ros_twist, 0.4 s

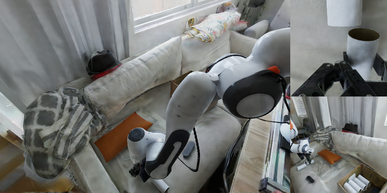R 492 374 222, -6 8 -99, 19 98 7, 43. Camera 275 543 1071, 47 -54 -70, -79 -61 -6

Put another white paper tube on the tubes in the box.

twist: {linear: {x: 0.038, y: -0.195, z: 0.200}, angular: {x: -0.14, y: 0.01, z: -0.37}}
gripper: {position: 0.003}
